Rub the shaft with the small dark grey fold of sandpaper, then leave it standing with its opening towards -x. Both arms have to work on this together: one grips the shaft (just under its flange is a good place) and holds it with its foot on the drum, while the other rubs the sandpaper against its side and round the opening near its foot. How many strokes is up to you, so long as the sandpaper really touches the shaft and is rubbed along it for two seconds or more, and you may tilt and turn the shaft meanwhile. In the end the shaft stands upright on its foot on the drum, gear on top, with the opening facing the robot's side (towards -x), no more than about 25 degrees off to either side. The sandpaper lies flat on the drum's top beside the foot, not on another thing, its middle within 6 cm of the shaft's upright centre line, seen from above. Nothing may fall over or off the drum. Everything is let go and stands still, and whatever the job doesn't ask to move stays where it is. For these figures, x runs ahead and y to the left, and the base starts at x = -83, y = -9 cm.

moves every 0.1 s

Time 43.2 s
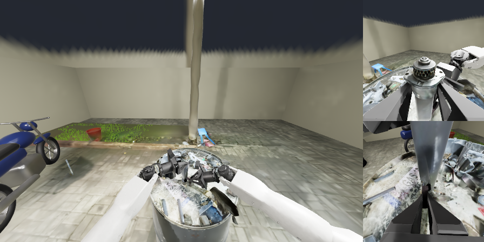C520 R514641367419552527533501594011e631621272 L509609374590498543543502410047e416642255 E500520

R500484502
R500493501
R499500500
R499508500e496505497
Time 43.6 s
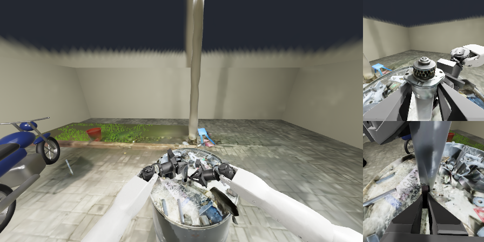C520 R514639368419551528533500594011e631620272 L509609374590498544544502410047e416642255 E500520

R499514501
R498519499
R497520498
R498514499
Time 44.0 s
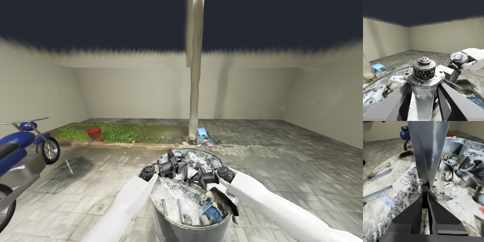C520 R514645368419551529533500594011e630622271 L509609374590498544544502410047e416642255 E500520

R499509500
R499501499
R499496499
R499489499
